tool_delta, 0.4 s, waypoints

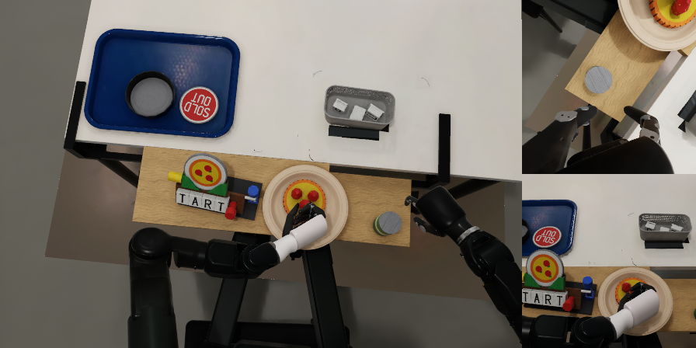R 356 1099 153, -21 98 8, -49 -17 85, 32, tips 0 99 183, 1 145 181, -8 100 123, -30 101 120, -51 110 120. L 108 1183 181, 2 64 77, 100 1 -4, 27, tips 12 107 184, 12 150 185, 14 106 127, 37 110 123, 59 116 121. Camera 1233, 0 98 22, 100 0 0

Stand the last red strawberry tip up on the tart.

R500500500500500500504t500501500i500500500r500500500 L488500508499499500498t500500500i500500500r500500500
